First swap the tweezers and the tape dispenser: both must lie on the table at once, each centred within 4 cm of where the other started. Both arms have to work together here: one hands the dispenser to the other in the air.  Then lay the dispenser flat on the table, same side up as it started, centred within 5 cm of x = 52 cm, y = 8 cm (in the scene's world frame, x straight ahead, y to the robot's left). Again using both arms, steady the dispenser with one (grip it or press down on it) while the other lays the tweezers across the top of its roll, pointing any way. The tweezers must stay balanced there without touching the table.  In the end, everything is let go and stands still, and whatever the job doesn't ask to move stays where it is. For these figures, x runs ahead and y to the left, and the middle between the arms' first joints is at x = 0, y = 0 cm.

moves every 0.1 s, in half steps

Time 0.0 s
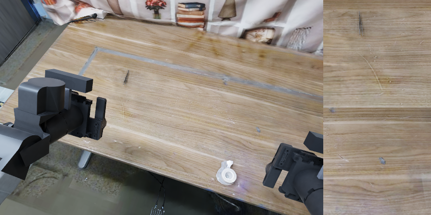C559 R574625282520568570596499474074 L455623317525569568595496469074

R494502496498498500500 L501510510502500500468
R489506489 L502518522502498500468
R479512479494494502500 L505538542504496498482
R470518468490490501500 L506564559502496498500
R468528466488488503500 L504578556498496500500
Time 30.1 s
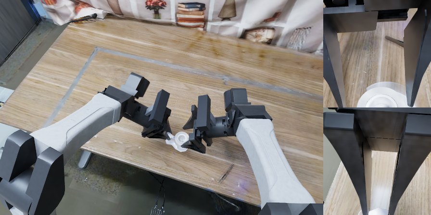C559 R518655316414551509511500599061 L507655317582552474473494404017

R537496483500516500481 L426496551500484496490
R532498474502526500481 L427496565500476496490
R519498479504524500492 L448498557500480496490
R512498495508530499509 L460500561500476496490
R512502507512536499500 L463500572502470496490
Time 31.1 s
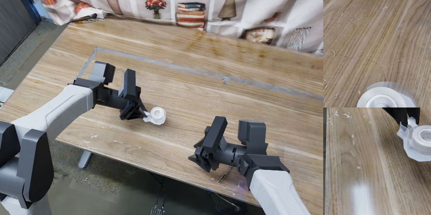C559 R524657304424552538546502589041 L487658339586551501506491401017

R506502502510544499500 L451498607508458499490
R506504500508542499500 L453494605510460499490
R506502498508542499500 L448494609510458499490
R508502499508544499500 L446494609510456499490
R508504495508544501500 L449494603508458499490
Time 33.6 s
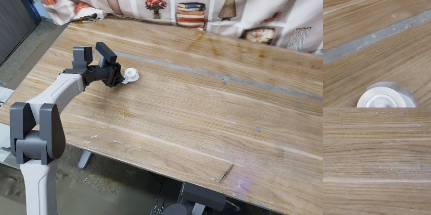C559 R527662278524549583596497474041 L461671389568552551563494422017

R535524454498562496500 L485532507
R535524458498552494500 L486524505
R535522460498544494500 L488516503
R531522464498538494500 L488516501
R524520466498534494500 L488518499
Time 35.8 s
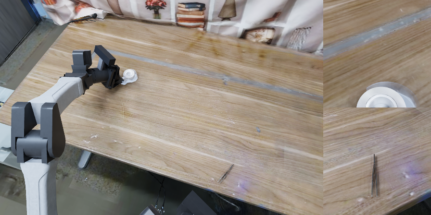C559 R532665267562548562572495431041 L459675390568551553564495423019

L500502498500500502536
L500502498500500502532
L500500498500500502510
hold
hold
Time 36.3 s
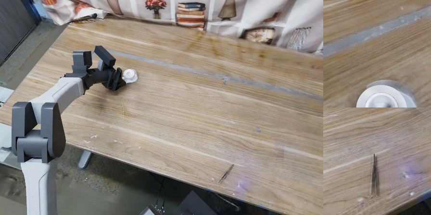C559 R532665267562548562572495431041 L459676390567551553564495424052

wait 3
L496492496
L494484494
L485470487
L477454478
L459444459
L443438450
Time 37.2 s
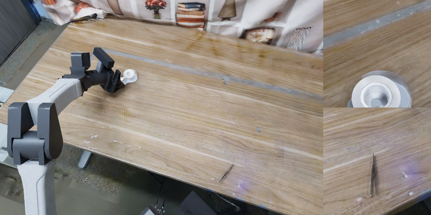C559 R533665266562548562572495431041 L458676387567552552564494423052

L447436460
L454434471506500496500
L467432478510504497500
L480432477510506497500
L483428483512508497500
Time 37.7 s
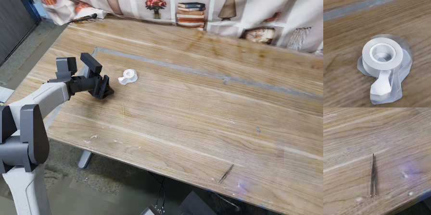C559 R533665266562548562572495431041 L447675378565556552567491426052

L485426489514508495500
L487430491514506495500
L489434491512506495500
L490434493512506497500
L490434497514506497500
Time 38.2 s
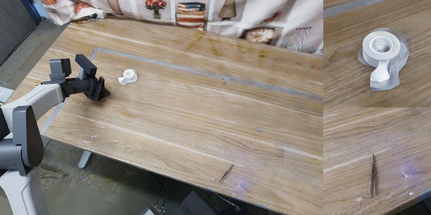C559 R533665266562548562572495431041 L444674375565555552566491426052

L488432493514506497500
L490434495512506497500
L494436500512504497500
L500438504512504497500
L502438504512504497500
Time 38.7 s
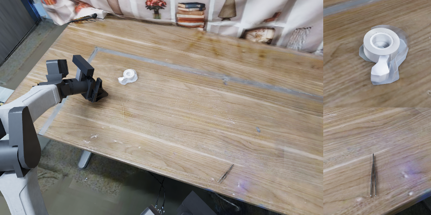C559 R533665266562548562572495431041 L442673374565555552566491426052

L502438504512504497500
L502438504512504497500
L502444506512504497500
L500464504508504497500
L500488502
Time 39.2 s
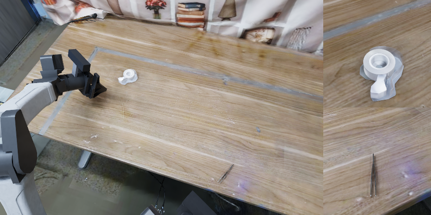C559 R533665266562548562572495431041 L443664374567551554565495424052

L500504502
L500508502
L500508502
L500508502
L500508502
L500508504
L500508504
L500506504
L500508502
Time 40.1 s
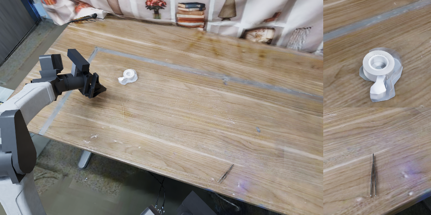C559 R533665266562548562572495431041 L443664374568550553564495424052

L500508502
L500510500
L500510500
L500508500
hold
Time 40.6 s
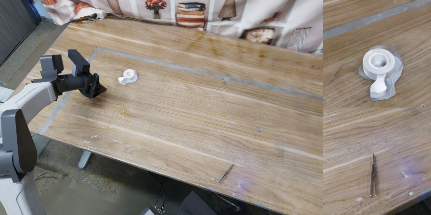C559 R533665266562548562572495431041 L443665374568551553564494424052

hold
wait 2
R511502513 L511500511
R522506526 L525500522
R539510545 L544504537
R552508564 L559508544
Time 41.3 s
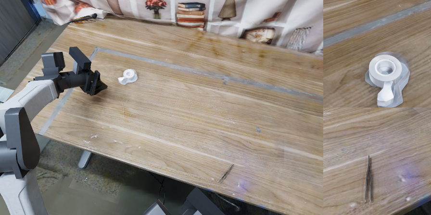C559 R538668269564549560571491430041 L444665379568550554564496423052

R549504574506496504500 L573510545
R542498583508492507500 L570510539
R538492589510490507500 L556510534494496502500
R540490593512488507500 L542510529494494502500
R525490572510488505500 L527510520494494502500
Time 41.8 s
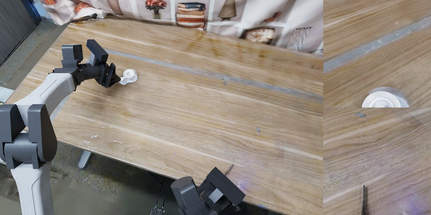C559 R550671281564549559570494429041 L456665388569549553562497422052

R524498564506488502500 L520512507492494499500
R522504556502490502500 L516512501492494499500
R521504546502492502500 L514512499492496499500
R516498533 L514510499494496502500
R504492524504494500500 L514508497494498502500
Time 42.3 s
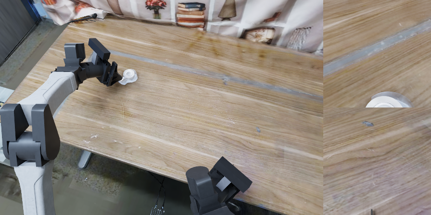C559 R554672288561549562573495432041 L457666389568550554563496423052

R499494518 L512510495494498502500
R501496512 L512512497
R503504510 L512522497
R503510508 L514530499
R506510506 L510526499
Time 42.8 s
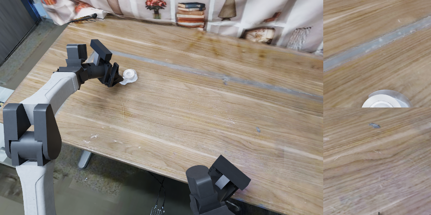C559 R553673290560549563574495433041 L458668389568551553563495423052

R506514504 L510526501
R506516504 L508522503
R506520502 L508520503
R506520502 L510522505
R508512503 L510520505
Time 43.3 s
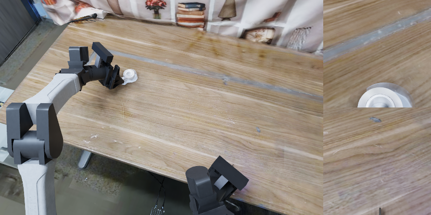C559 R554676290560549563574495433041 L458671388568552552564494423052

R508512505 L510520505
R506512504 L510520505
R506512504 L510518505
R506508502 L510516503
R506504500 L508514501
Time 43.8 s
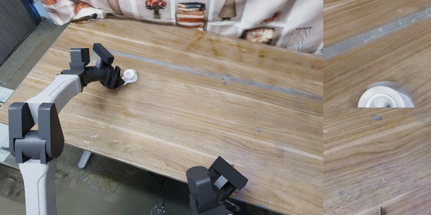C559 R554678291560548564574496433041 L458673389568552552564494423052

R506504498 L508512501
R506504498 L508512501
R506502498 L508512501
R504504498 L508512499
R502502498 L504510498
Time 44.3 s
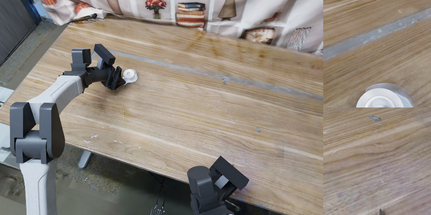C559 R554678291560548564574496433041 L459673389568552553564495423052

R500502496 L500508500
R500502498 L498502502
hold
R500502496
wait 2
R500502496
hold
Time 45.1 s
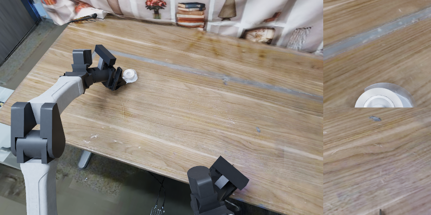C559 R554678291560548564574496433041 L459674389567552553564495423052

R500502498498500500460 L498500498500498500460
R500502498498500500460 L498500498500498500460
R500502496498500500473 L498500500500500500463
R502502496496500500494 L500496500500500500483
R502502496498500500494 L498496500500500500483
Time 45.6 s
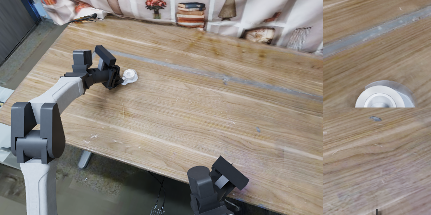C559 R554678291560548564574496433007 L459675389567552553564495424017

R502502496498500500494 L500496500500500500483
R502502496 L500496500
R500492498 L500486500
R500482500 L502476498
R498460502 L504454496
R496438506 L506432494
R493430512 L506424494
R490424523510502503494 L509414493
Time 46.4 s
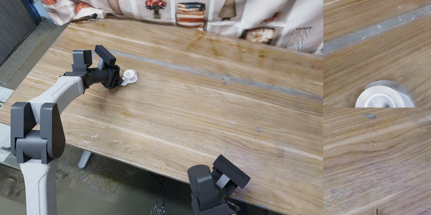C559 R555675288561551560574490434007 L459675388567553552565493424017

R488438525514502503494 L508416497
R490450525514502505494 L510418501508500499490
R490458523514500505494 L510418507510500499490
R490456527518502505494 L509420509512502499490
R488454531520500505494 L509420509512502499490
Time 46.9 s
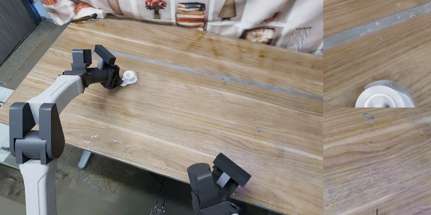C559 R555674287561553559574487434007 L459674387567555551565491425017

R488452533522502505494 L509420509512502499490
R488456531520502505494 L509424511512502499490
R492468524516502505494 L507438511512502499490
R497486512510502503494 L506468506506502498490
R500498504
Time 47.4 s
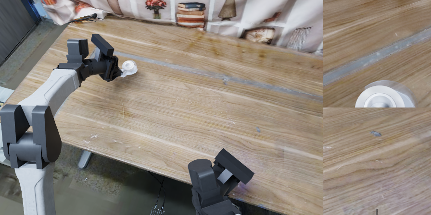C559 R554668291560550562574494433007 L460661389567550555564497424017

L500524494
L501528492494500500490
L500526494494500500490
L500526494
R502504496 L500526494
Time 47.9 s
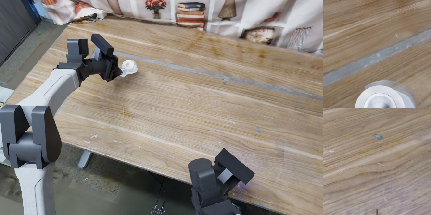C559 R554667292560549563574496432007 L460661389567550555565497424017

R502506494 L498526494
R502506494 L500526494
R502506494 L500524494
R502506494 L500524494
R502506494 L500520496
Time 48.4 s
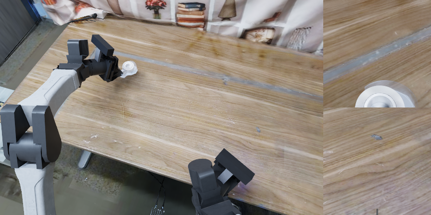C559 R554667292561549563573496432007 L460662388567551554565496424017

R502504496 L500516498
L500510500
hold
hold
L500496502
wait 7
R496500504498494500494 L513492489502506500490
R491500507498490500494 L524486478502512500490
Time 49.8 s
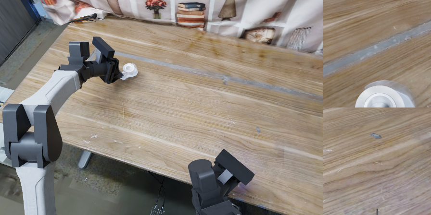C559 R554668292561549563574495433007 L461665388568552552564494423017

R485498515500480500494 L545480457500522500490
R478496523500472500494 L562468444504532500490
R476494526500468502494 L566454440506534500490
R472488534502464502494 L569444435508538501490
R469484538504462502494 L567432434512542501490
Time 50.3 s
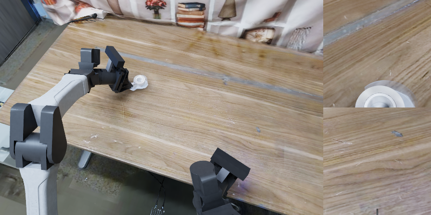C559 R551669294551550570583493444007 L472669378576553537550489414017

R471484536504464502494 L558428440514540499490
R469482538506462502494 L559436436514542499490
R469480538506460504494 L561446430512544499490
R472482534504462502494 L557454434510540501490
R470482534504460502494 L561456430510540501490
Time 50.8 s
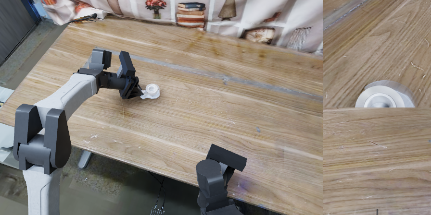C559 R547668299536551579592494462007 L484667366583552518527490404017

R467482536504458502494 L563454430510542499490
R468482534504460502494 L554452438510538499490
R468484534504460502494 L554458438510534497490
R465484538504458502494 L556466442512530497490
R467484536504460502494 L549468451514526497490
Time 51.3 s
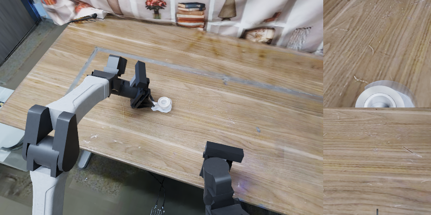C559 R543667304518551584598496482007 L495669354586552499506489401017

R463482542504456500494 L545480451512518497490
R459482549504452500494 L541482459512512497490
R454480555506446502494 L530472478514506497490
R454482557504444502494 L522456504520502495490
R452486553504442500494 L513450517520500495490
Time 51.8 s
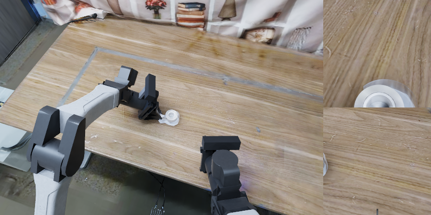C559 R538666310496551586600497507007 L501675345585552491498486401017

R450486551504442500494 L505450518520498495490
R451490545502442500494 L503456520518498497490
R455494539500446500494 L503462518518498497490
R464500528498456500494 L503464518516498497490
R469506518494462500494 L503472516516498497490
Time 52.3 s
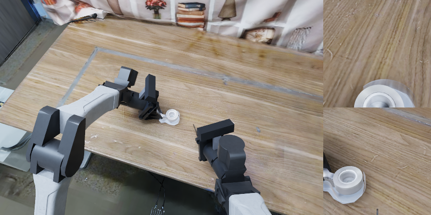C559 R532662319471547584594496534007 L502675345586551493498488401017

R473514510492466499494 L501478514514498499490
R477516510492470499494 L499484514514498499490
R479516509492472499494 L499490512512498501490
R483514507492478499494 L497492512510498501490
R485512509492478499494 L495496510510496503490
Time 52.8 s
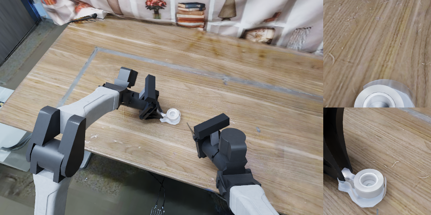C559 R528662321460547579588496547007 L502675346587549493498491400017

R485512509492478499494 L495502510508496503490
R489512507492484499494 L495502508508496505490
R492516501492488499494 L493502508506496506490
R494518500492492501494 L492502505506496506490
R496516500492494501494 L492502505506496506490
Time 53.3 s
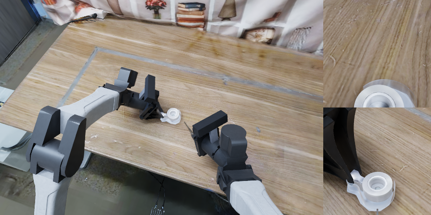C559 R527661321455547576585496553007 L503675346587548494497492400017

R498516502492494501494 L492502505506496506490
R498516502492494499494 L492502505506496506490
R500512502494496500494 L492502505506496506490
R500508498 L492502505504496506490
L494502506504496506490
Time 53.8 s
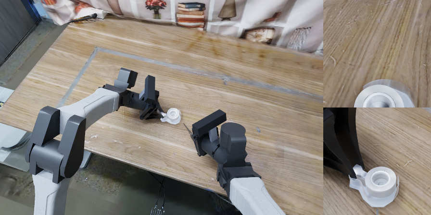C559 R527663321453550573584498555007 L503675346587548495497494400017

L494500506502496506490
L494502504
L494500504
L494500502
L496500500
